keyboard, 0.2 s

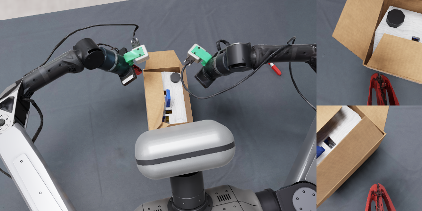R 139 1034 509, -32 91 25, 63 1 77, 0. L -64 1045 528, 54 82 20, 35 0 -94, 0. Camera 1287, 0 93 37, 100 0 0

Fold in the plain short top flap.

L> a3 f3 w36 i2 l4
